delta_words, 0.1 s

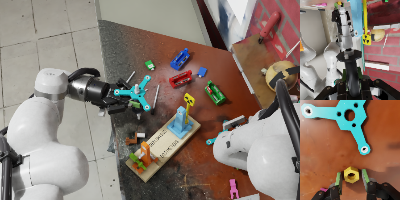R 332 1193 452, -1 100 0, 87 1 50, 46. L -40 989 588, 96 0 -27, 27 1 96, 23. Camera 1208, 0 86 51, 100 0 0

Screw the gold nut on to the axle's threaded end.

R left 1 down 2 away 1 tipaway 0 close 4 L right 0 tipaway 0 close 23
